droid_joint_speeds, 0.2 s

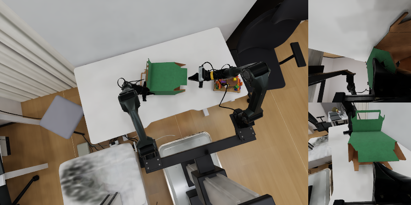R joints 6 123 -45 -73 -53 18, 348 -97 167, 29 80 -53, 94 -35 -1, 0. L joints 3 149 -86 -50 63 -29, 352 167 52, -25 -71 -65, 94 -34 2, 3. Camera 42 257 1255, 20 -6 -98, -29 -96 0

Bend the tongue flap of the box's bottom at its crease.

[0.00, 0.00, 0.00, 0.00, 0.00, 0.00, 1.00, 0.11, 0.15, -0.11, -0.02, 0.26, 0.13, 1.00]
